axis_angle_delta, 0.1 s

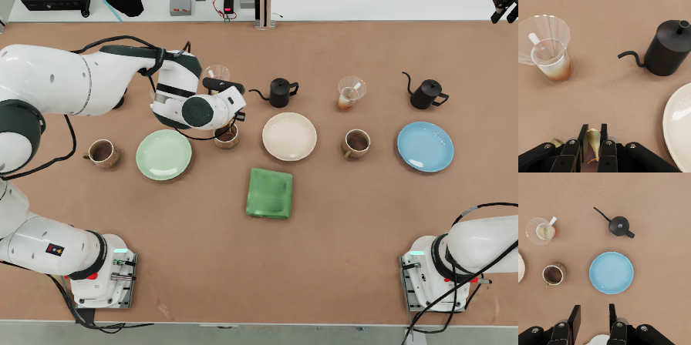R 492 -536 498, -7 1 -100, 1 -100 -1, 34. L 462 126 125, 51 -12 -85, -22 -97 0, 17. Camera -92 12 1041, 35 1 -94, 1 -100 -1

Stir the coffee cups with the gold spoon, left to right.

right position: 0.0 0.0 0.0; gripper: 3.4
left position: 1.4 0.7 0.3; rotation: 0.03 0.19 0.98 2.5; gripper: 0.0
